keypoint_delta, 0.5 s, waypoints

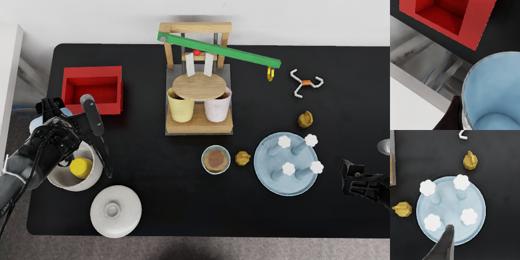R 316 532 84, 6 84 54, 99 0 -11, 86. L -316 676 212, -39 85 37, 26 48 -84, 72. Camera 859, 0 96 28, 100 0 0

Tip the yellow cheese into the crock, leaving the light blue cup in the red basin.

R500500500505500500496499501 L491504530583493564539501514
